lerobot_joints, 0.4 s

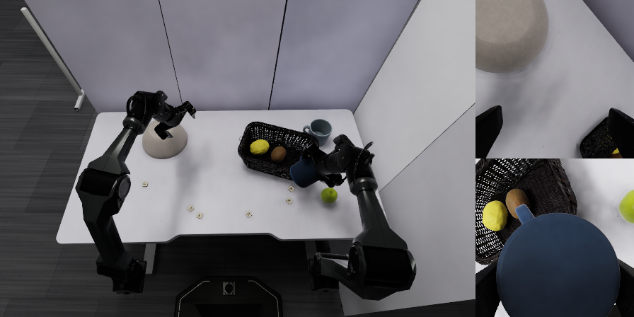R joints -2 73 -55 15 57 35, 288 -283 202, 41 15 -90, -66 -64 -40, 86. L joints -15 111 -103 -3 64 -49, 474 169 190, 35 -16 -92, 56 -76 34, 99. Camera -142 -29 946, 53 -1 -85, -1 -100 0
{"right_j1.pos": -2.2, "right_j2.pos": 72.7, "right_j3.pos": -54.6, "right_j4.pos": 15.0, "right_j5.pos": 56.8, "right_j6.pos": 35.0, "right_grip.pos": 86, "left_j1.pos": -14.8, "left_j2.pos": 111.1, "left_j3.pos": -103.1, "left_j4.pos": -2.8, "left_j5.pos": 63.7, "left_j6.pos": -48.9, "left_grip.pos": 99}

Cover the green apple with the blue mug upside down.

{"right_j1.pos": -1.8, "right_j2.pos": 68.7, "right_j3.pos": -42.2, "right_j4.pos": -12.5, "right_j5.pos": 43.0, "right_j6.pos": 35.6, "right_grip.pos": 45, "left_j1.pos": -14.7, "left_j2.pos": 118.7, "left_j3.pos": -101.4, "left_j4.pos": 26.3, "left_j5.pos": 55.2, "left_j6.pos": -54.3, "left_grip.pos": 100}
